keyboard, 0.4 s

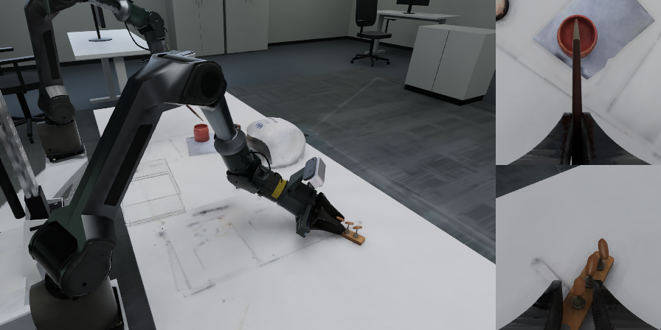R 185 437 514, 86 45 -23, -26 1 -97, 21. L -229 316 998, 27 95 -14, -45 0 -90, 6. Camera 458, 0 50 87, 100 0 0

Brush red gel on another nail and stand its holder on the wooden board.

R> a19 r15 w4 x3 L> x6
